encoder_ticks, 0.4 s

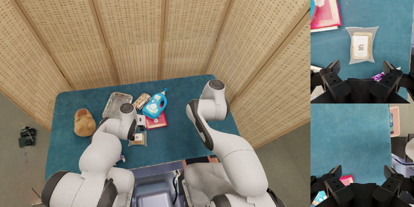R joints -1 -41 0 -154 -1 112 46, 326 -260 303, -1 -1 -100, -100 4 1, 85. L joints -9 -29 -10 -169 -8 139 32, 301 153 157, -1 0 -100, -100 -1 1, 85. Camera -107 36 1233, 50 -3 -87, -4 -100 1
2038,1579,2047,297,2041,3327,2569,85,1945,1721,1933,129,1960,3635,2417,85

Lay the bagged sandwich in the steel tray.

2038,1579,2047,297,2041,3327,2569,85,1934,1845,1897,111,1947,3784,2377,85
